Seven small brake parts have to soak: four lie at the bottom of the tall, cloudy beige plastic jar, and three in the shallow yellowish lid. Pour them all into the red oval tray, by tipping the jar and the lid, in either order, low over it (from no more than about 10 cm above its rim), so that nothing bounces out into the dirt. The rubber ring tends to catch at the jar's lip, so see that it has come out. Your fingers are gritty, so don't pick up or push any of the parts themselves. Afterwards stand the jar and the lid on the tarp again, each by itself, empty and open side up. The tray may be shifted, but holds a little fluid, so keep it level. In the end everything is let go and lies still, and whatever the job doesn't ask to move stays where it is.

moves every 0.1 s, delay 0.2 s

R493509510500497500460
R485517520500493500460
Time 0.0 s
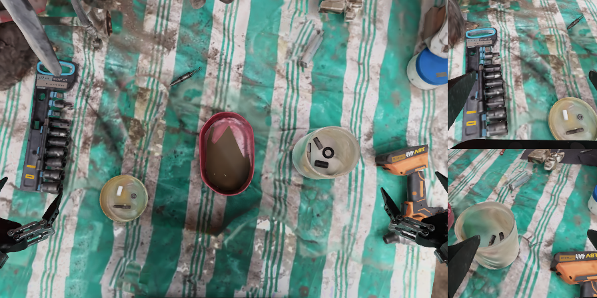C584 R583660255479559578596498528102e605571119 L418662252524559577596496474102e407577113

R486518521499493500460
R487519520499493500464
R486520521499493500476
R488518520499494500487
R493511511500496500500
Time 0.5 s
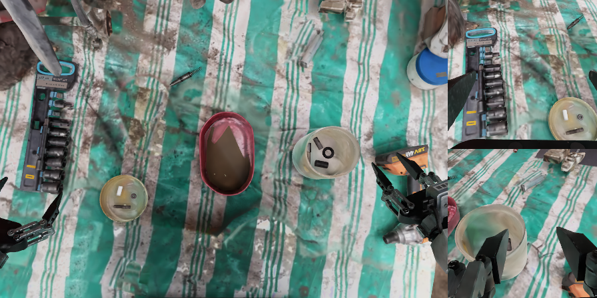C584 R575668265469560574592499539040e609578129 L418662252524559577596496474102e407577113

R495510509500496500500
R494511509499496500500
R495509511500496500500
R495508508500497500500
R497507506500497500500
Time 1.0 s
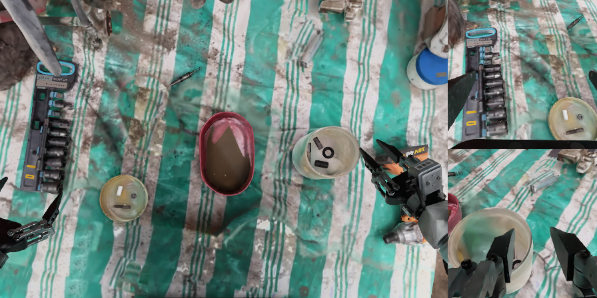C584 R571673271464560571589499546037e610584137 L418662252524559577596496474102e407577113

R497505505
R498505505499498499500
R497505505
R497505505500498500500
R498505503
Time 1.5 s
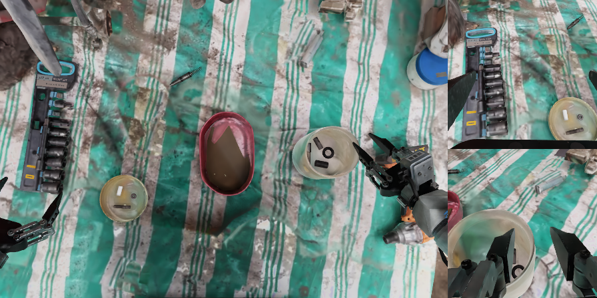C584 R569675274461560570587499549037e610587141 L418662252524559577596496474102e407577113

R499503501
hold
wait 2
R497508505
R494514509
R495513508
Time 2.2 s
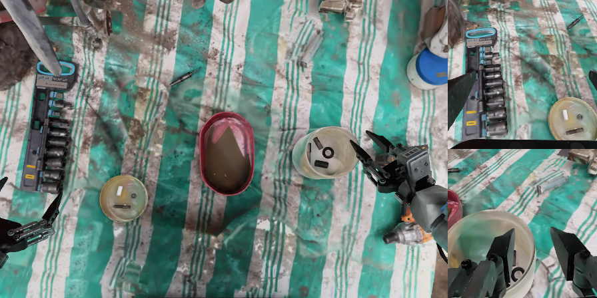C584 R568677275460560569586499550037e610589143 L418662252524559577596496474102e407577113

R498512504
R500511501
R500511499
R501509500
R500508500
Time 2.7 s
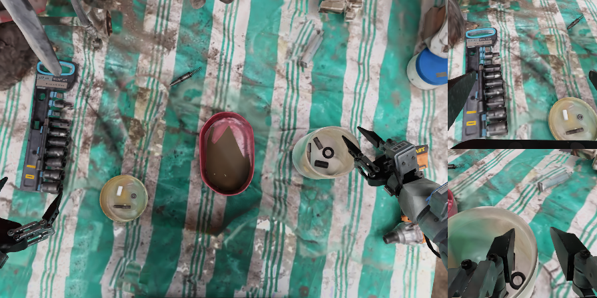C584 R567683278460560569586499550037e608593146 L418662252524559577596496474102e407577113

R500508500
R500507500
R501505500500500500489
R500504500500499500489
R500503499500499500467
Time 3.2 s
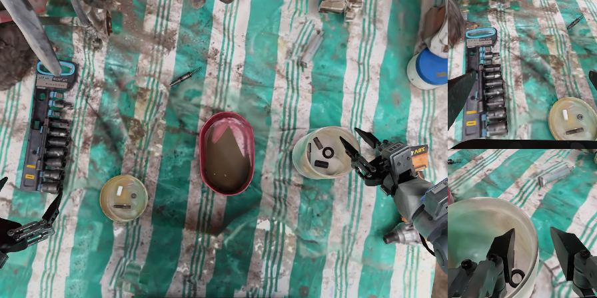C584 R567686278460560569586499550034e607594147 L418662252524559577596496474102e407577113

R501501500500500500472
R500501500500500500484
R500501500500500500493
R500501500500500500493
R500501499499500500493
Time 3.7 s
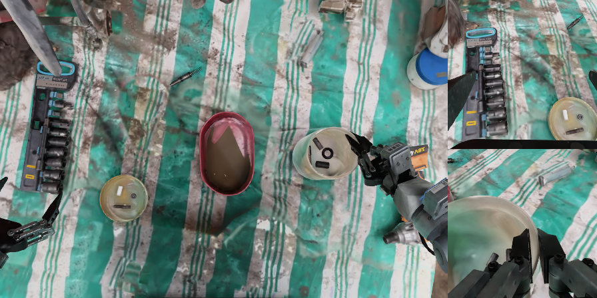C584 R567687278460560569586499551008e607594148 L418662252524559577596496474102e407577113

R500501499
R500500499
hold
hold
R500482500
R500463500
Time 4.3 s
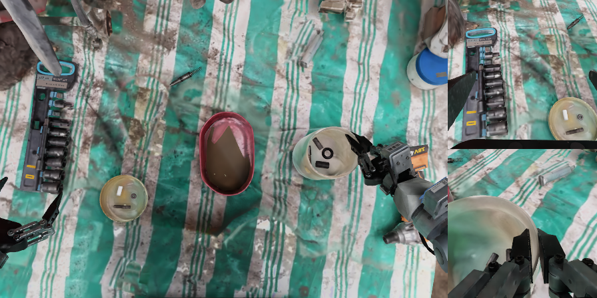C584 R567687278460560569586499551008e608593148 L418662252524559577596496474102e407577113

R490448509505495496493
R479446514508491492493
R470459515509488491493
R467471516509487491493
R477484511505492495493
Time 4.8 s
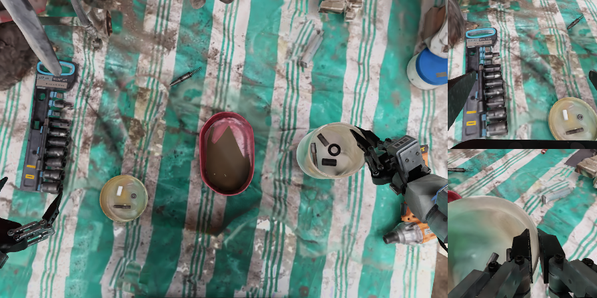C584 R561669280459561568579488560008e613588147 L418662252524559577596496474102e407577113

R476487512506492495493
R471489514508489491493
R476488512506492494493
R475488512506492495493
R470490513508490493493
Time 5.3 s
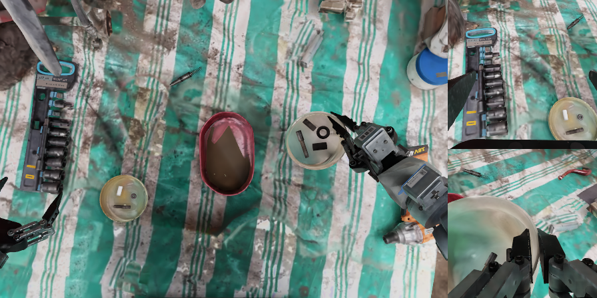C584 R548664285455560566566473570008e614590155 L418662252524559577596496474102e407577113

R473490511507492495493
R472491510507492495493
R468491513508490493493
R473491511507492496493
R473492510507492495493
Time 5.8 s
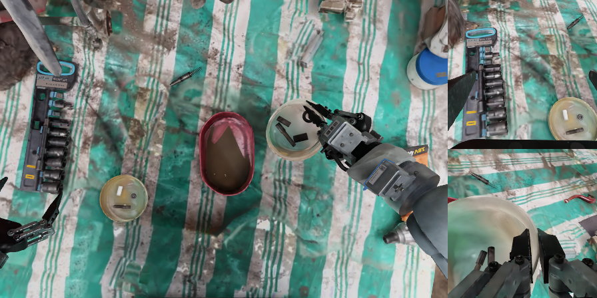C584 R535661290452559565549456575008e613593163 L418662252524559577596496474102e407577113

R468494511509490493493
R473493510507492496493
R474495509507491495493
R469496510510489493493
R475494508507493496493
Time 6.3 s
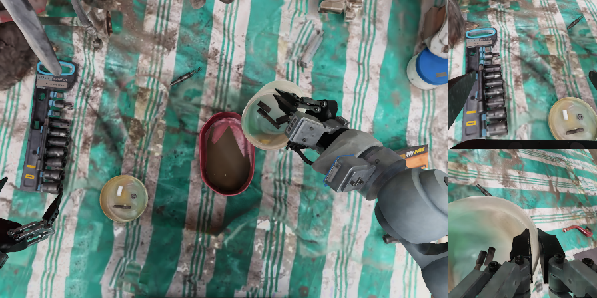C584 R522660294449557564531443576008e610597171 L418662252524559577596496474102e407577113

R477496507507493496493
R472497509511489493493
R466497507512487493493
R470498506512488493493
R482498505508493496493
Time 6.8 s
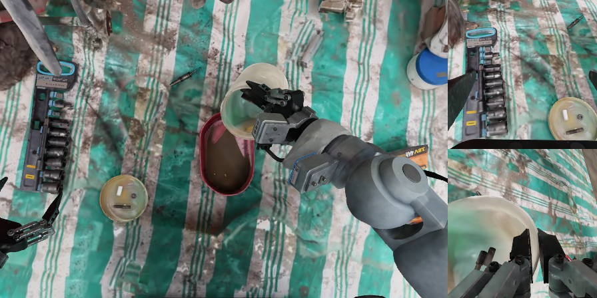C584 R508659297444553563510428569008e607600179 L418662252524559577596496474102e407577113

R484499503508494497493
R483500503510492495493
R484500501507493496493
R488500501508494497493
R489500501509493497493
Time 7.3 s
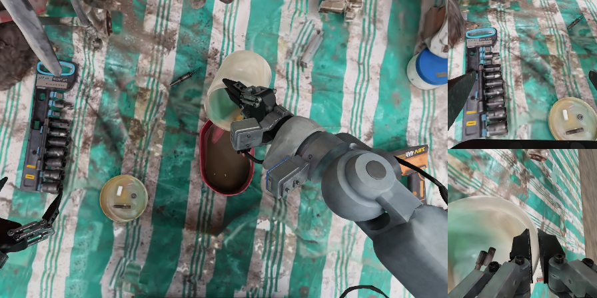C584 R499661298440550563494419558008e604602184 L418662252524559577596496474102e407577113

R490501499507493497493
R493499501506496498493
R495499500506496498493
R495501497507495497493
R495501497508494497493
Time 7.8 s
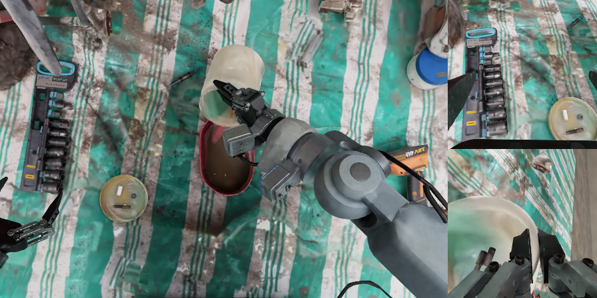C584 R495662297437546562483413547008e604602187 L418662252524559577596496474102e407577113

R496502497507494497493
R498500500504497499493
R499498502
R499497502
R499496502
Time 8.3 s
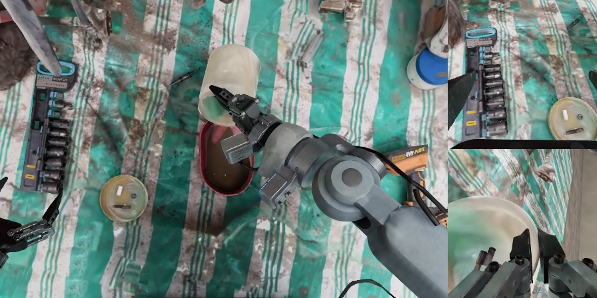C584 R494664295435544562476411538008e604602187 L418662252524559577596496474102e407577113

R498496501
R498496501
R499496501
R499497501
R499498501
hold
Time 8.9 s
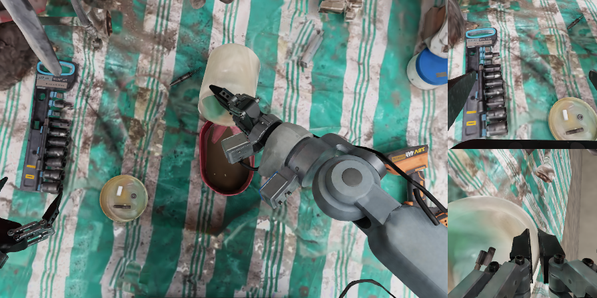C584 R494664296434543562477410538008e604602187 L418662252524559577596496474102e407577113

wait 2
R497506494507496497493
R493513488513491494493
R493523482513490493493
R495525482514491494493
R497525482514491494493
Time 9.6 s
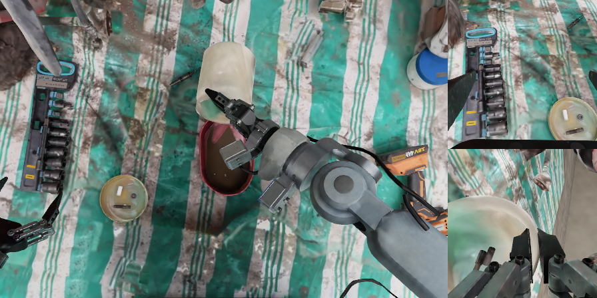C584 R491666292430537562468407519008e604602188 L418662252524559577596496474102e407577113

R498526481514491493493
R500519482515492494493
R500511483516493495493
R501508482516493495493
R501507481515493495493
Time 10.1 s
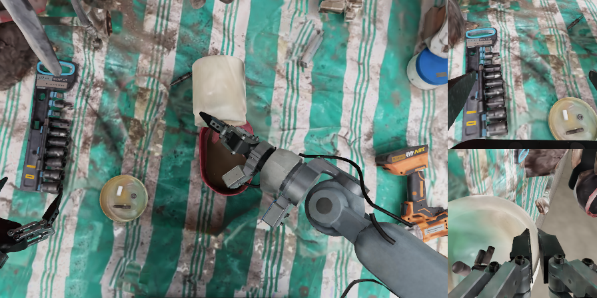C584 R489674283424526559458411485008e603603188 L418662252524559577596496474102e407577113

R502507484514494496493
R504508486513495497493
R504509487512496497493
R504509487511496497493
R504508488512497497493
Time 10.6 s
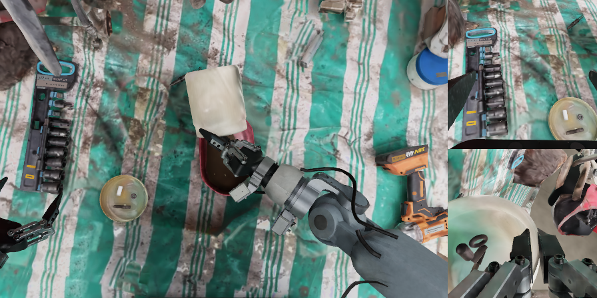C584 R489675276419516556455421457008e602604187 L418662252524559577596496474102e407577113

R505508489512497498493
R504507487512497498493
R505507489512497497493
R504506493506498498493
R504506495505499499493
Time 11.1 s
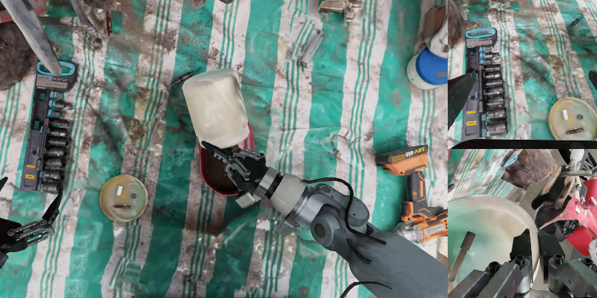C584 R490676270415506553456436437008e599605186 L418662252524559577596496474102e407577113

R504504494509499499493e490507491
R504506494508499499493e489508489
R507507495507500499493
R507506496509499499493
R506506495508499499493
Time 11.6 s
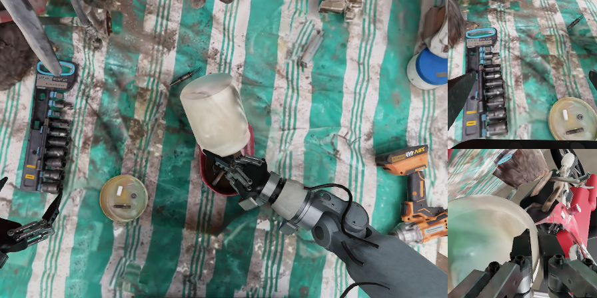C584 R491677267414500551457445428008e596608184 L418662252524559577596496474102e407577113

R505506498504500499493e492505492
R503504501e495504491
R502503501
R502503500
R502503499
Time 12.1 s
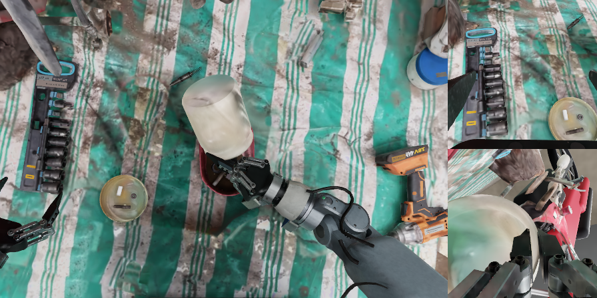C584 R492678266413497550458451423008e593610183 L418662252524559577596496474102e407577113

R501502499
hold
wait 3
R500497500492502500494
R499492499484503501494
R497486497482503502493
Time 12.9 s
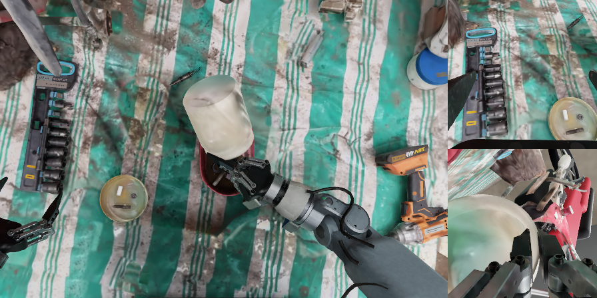C584 R493679267414501552456448427008e595609181 L418662252524559577596496474102e407577113

R496485498483504503494
R499486499483504504494e513491485
R501488500483505504494e512492486
R505489502483506504494
R505490501483506504494
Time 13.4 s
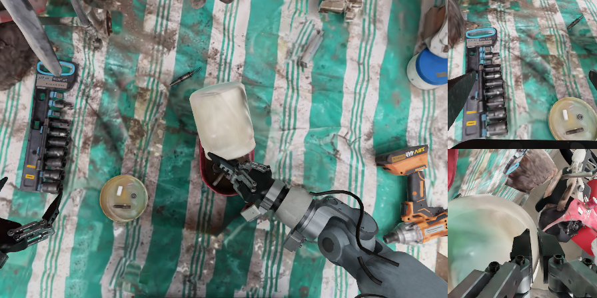C584 R494675266419515556454425453008e603603175 L418662252524559577596496474102e407577113

R508492502484506504494
R509492502484506504494
R512494503484507504494
R513494503484508505494
R515492503485508506494
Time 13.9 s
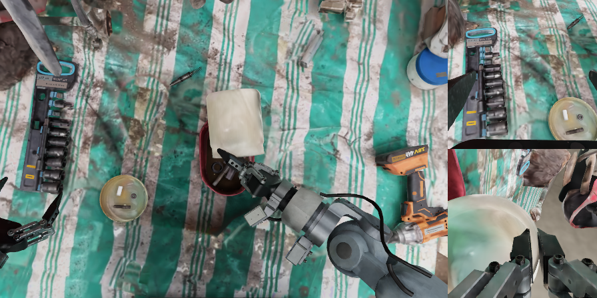C584 R499673267424527559456411485008e609598171 L418662252524559577596496474102e407577113

R516488504485508506494
R518484505485509505494
R519481505486509506494
R519481504487509507494
R521484504486509506494
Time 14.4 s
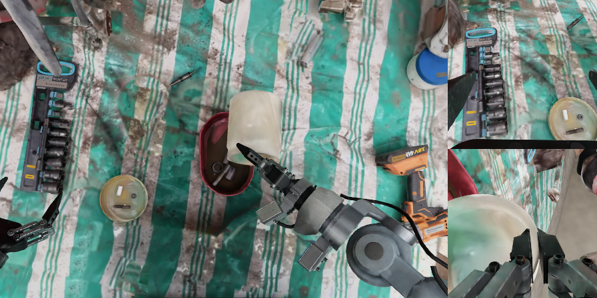C584 R509668269431537562467408519008e614593166 L418662252524559577596496474102e407577113

R521485504486510506494
R522485506487510507494
R523488505488511507494
R525489506488511506494
R525491505488511507494
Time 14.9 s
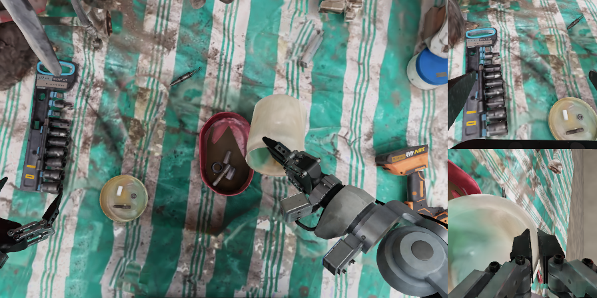C584 R521662272438545564485413547008e620585162 L418662252524559577596496474102e407577113

R526491506489511507494
R527495505488511507494
R526495505489512507494e503492490
R527498506490512507494e501494489
R525500505489512508494
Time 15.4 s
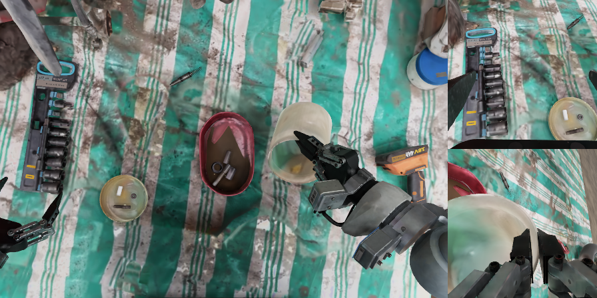C584 R535659274445552566509426566007e624579159 L418662252524559577596496474102e407577113

R527503505489512508494
R527505504490513508494
R527510504490513508494
R525512503490512508494
R525515503491513508494
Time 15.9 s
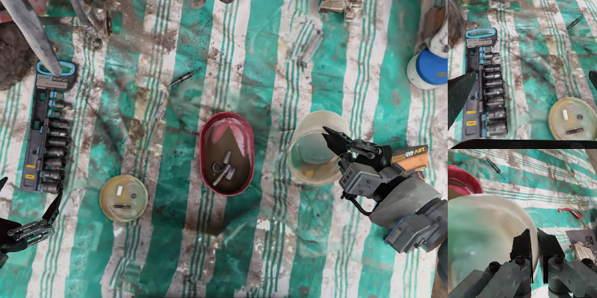C584 R548661276451556567536443574007e624577155 L418662252524559577596496474102e407577113

R523516503491513508494
R521518502491513508494
R520518503491513509494
R518521501491513509494
R517521502492513509494
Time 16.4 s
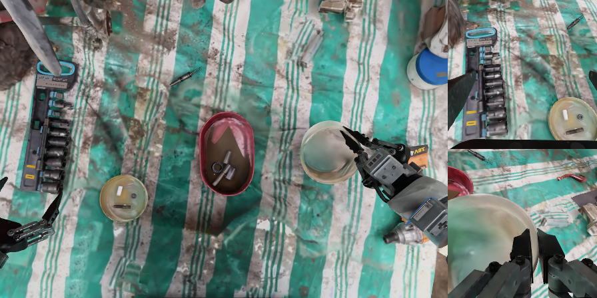C584 R558668277457560568561464571007e621580152 L418662252524559577596496474102e407577113

R514520502492513509494
R513520502493513509494
R510518502494511508494
R509518500494510507494
R507509501497506504494
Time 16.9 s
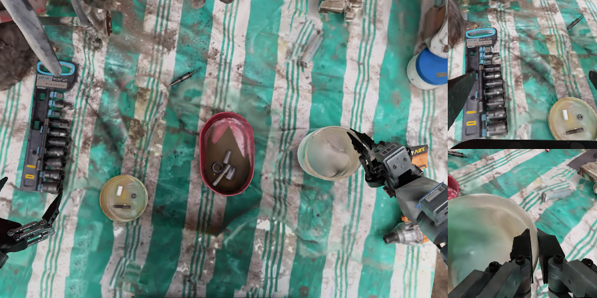C584 R564678277462562569580485558007e615586149 L418662252524559577596496474102e407577113

R505508501498504503494
R504509501498505504494
R503508500498504503494
R503507500
R502506502
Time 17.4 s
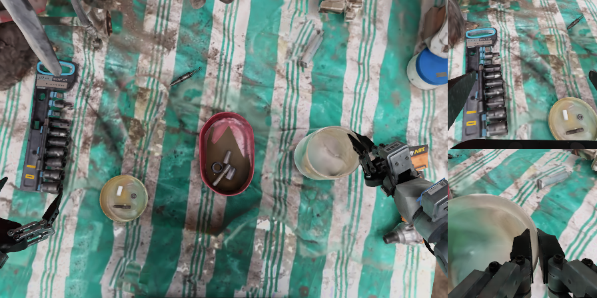C584 R567683277464563569586493551007e612590149 L418662252524559577596496474102e407577113

R500507501
R499507500
R499508500
R500506500
R500503500
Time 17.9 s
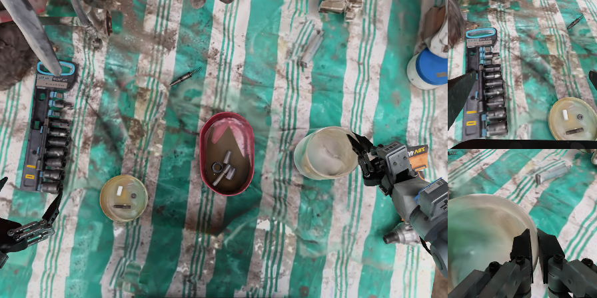C584 R567686278464563569586493551007e610591149 L418662252524559577596496474102e407577113

R500503499
R500503499
R500502498
R500502498
R500502498
R500502498
R500502499
R500502499
R500502499
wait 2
R500501499500500500524
R500501499500500500524
R500500499500500500519
R500496503501500500505
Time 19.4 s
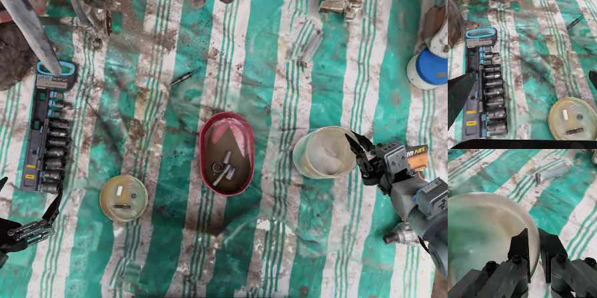C584 R567688277464563569586494551025e610592149 L418662252524559577596496474102e407577113

R500496504
R500497503
R500497502
R501483500
R503469499
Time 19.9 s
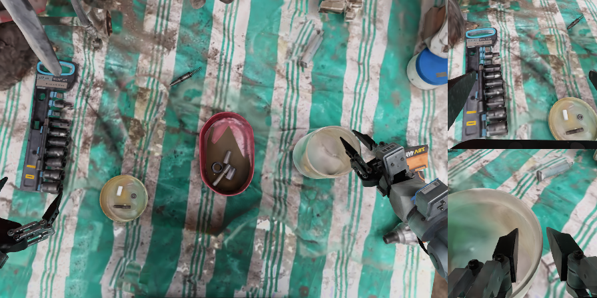C584 R567687277464563569586493551030e611590148 L418662252524559577596496474102e407577113

R508457494500500500540
R511453488500500500540
R517455481501499500540
R520459477501499500540
R513478485500499500531
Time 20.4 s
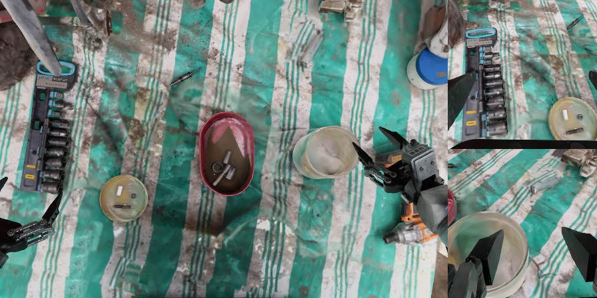C584 R573668273464563569586493550071e617580143 L418662252524559577596496474102e407577113

R502493495500499500518
R498499499500500500505
hold
hold
hold
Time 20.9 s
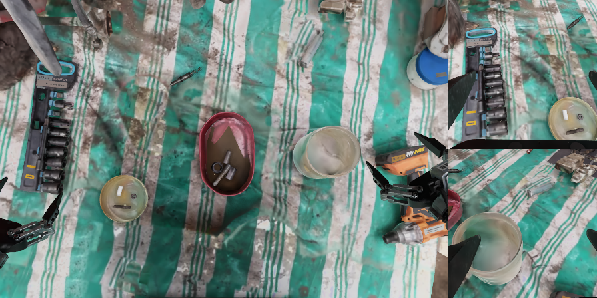C584 R576662269464562569586493551101e621571139 L418662252524559577596496474102e406577113

hold
L505514500500504500460
L509529499500508501460
L510538498499509501460
L506525498499505500460
L506524498500505500460
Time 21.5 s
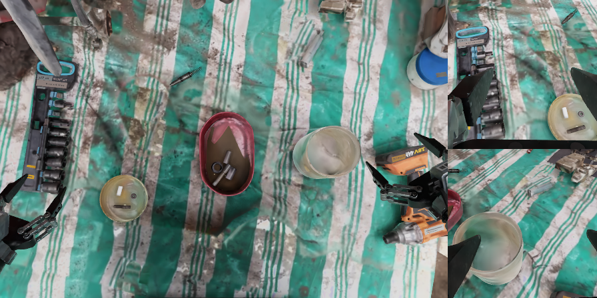C584 R576662269464563569586493551101e621571139 L421671252530559575594497465062e404580117

L510530499500508500468
L510538498499509501483
L505524499499505501493
L506525498499505500500
L510531499500509500500
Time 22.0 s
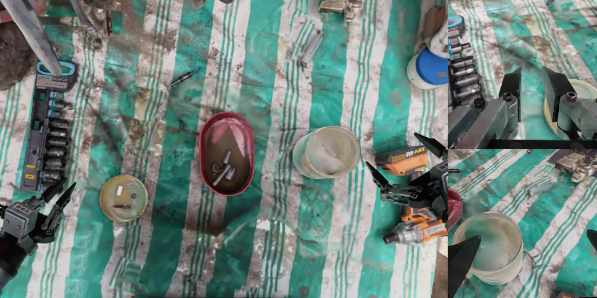C584 R576662269464563569586493551101e621571139 L425684252538560571589498455018e401586125

L509535498500509501500
L504525498499505501500
L504520498499505500500
L505518499500506500500
L504518499500505501500
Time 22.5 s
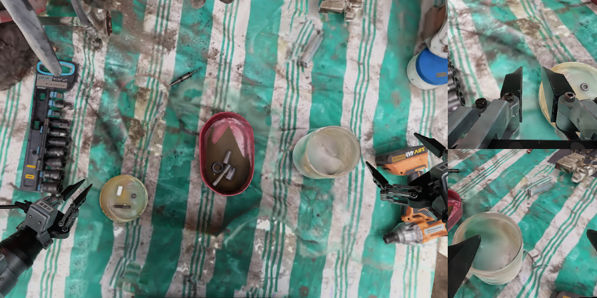C584 R576662269464563569586493551101e621571139 L430696252546559566583498444018e400592132

L504516499500504501500
L503512499499503500500
L502510499499503500500
L502508499
L502508499500502500500
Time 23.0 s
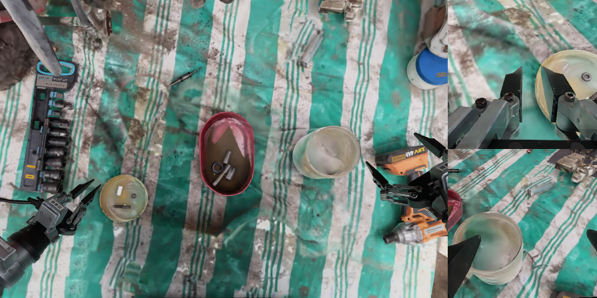C584 R576662269464563569586493551101e621571139 L432703251551560562578499438018e400595137

L503508499500503500500
L503509499
L501506500
L501503499
hold
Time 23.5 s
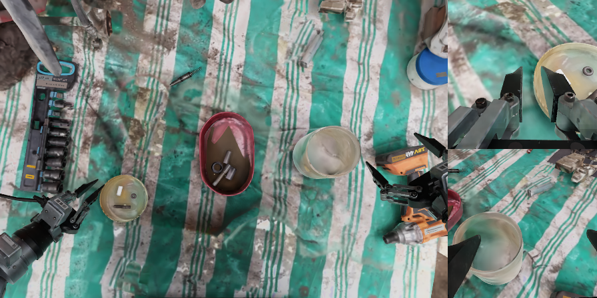C584 R576662269464563569586493551101e621571139 L432706251552560561576499435018e400597140

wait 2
L505505503
L507509506
L506508507
L502508504
L500508501
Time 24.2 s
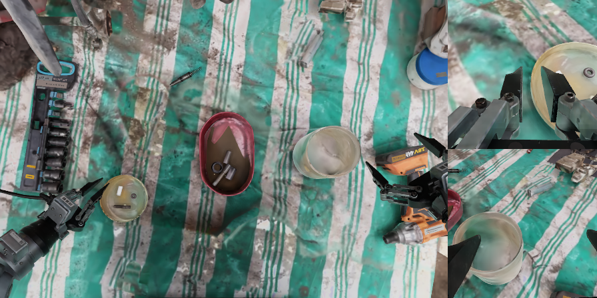C584 R576662269464563569586493551101e621571139 L435709253553560561576499435018e402599142

L499508500
L499508500
L500508500
L500506500
L500504500500501500494
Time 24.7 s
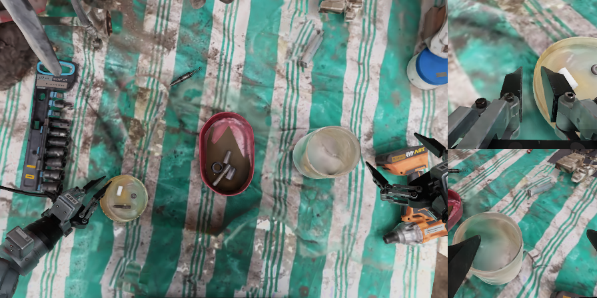C584 R576662269464563569586493551101e621571139 L435712253552560561576499435018e403601144

L500504500500501500494
L500503500500500500484
L500501500500500500487
L500500500500500500494
hold
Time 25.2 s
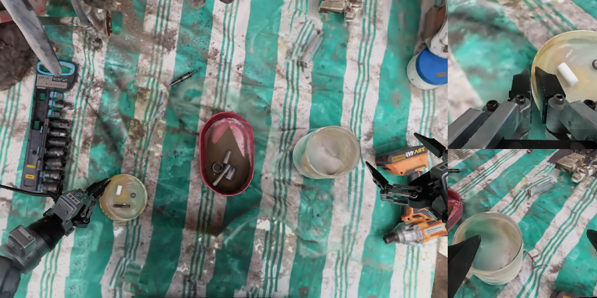C584 R576662269464563569586493551101e621571139 L435714253553560560576499435003e403602145

hold
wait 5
L500482500
L500463500
L509450509504504503498
L520448515507508506498
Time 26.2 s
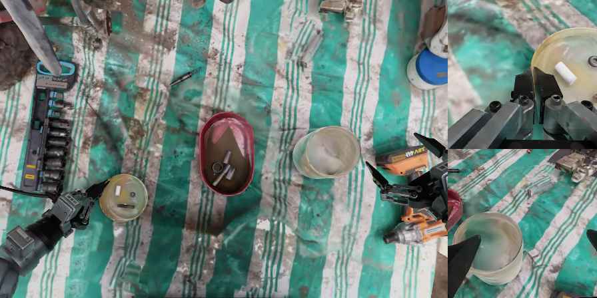C584 R576662269464563569586493551101e621571139 L434708252552561560576498435003e402599143

L528460519508510507498
L530474520508510507498
L527484517507509506498
L528487517507508505498
L530488519507509506498
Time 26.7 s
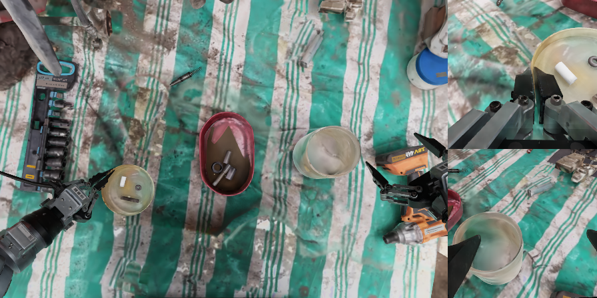C584 R576662269464563569586493551101e621571139 L445692260554560559564515425003e397595141

L531488519507508505498
L530488520507508505498
L532490518507509506498
L533488520508508505498
L534488519508508504498
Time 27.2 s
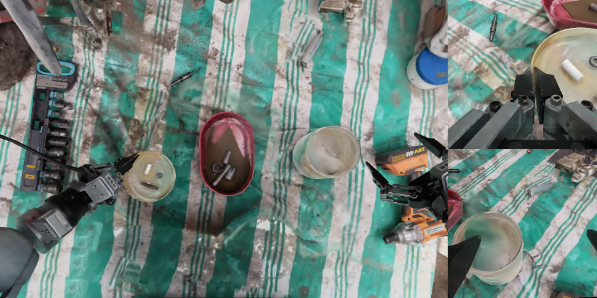C584 R576662269464563569586493551101e621571139 L459688269556560557549531419003e398599147

L533489518507508505498
L532488519507508505498
L534487519509509505498
L534489518509509505498
L532490516508508504498
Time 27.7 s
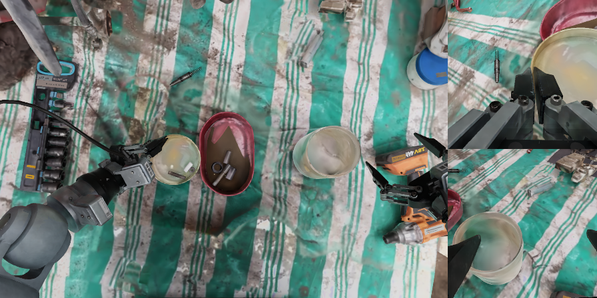C584 R576662269464563569586493551101e621571139 L475683278558558557533547418003e402604155

L531491516508508505498
L532491515509509506498
L528492513508507504498
L525492511508508504498
L524493510508508505498
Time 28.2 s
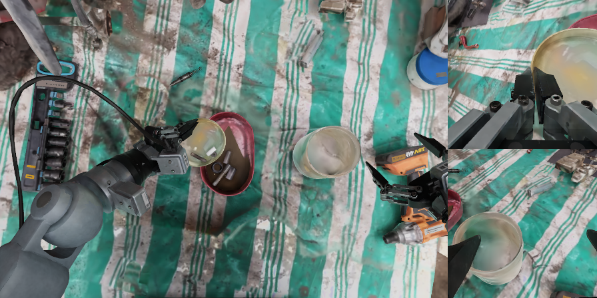C584 R576662269464563569586493551101e621571139 L491679285562555556516562423003e405609164

L522492510508507504498
L519494506507507504498
L515496504507506504498
L513495503506505503498
L511497501505504502498
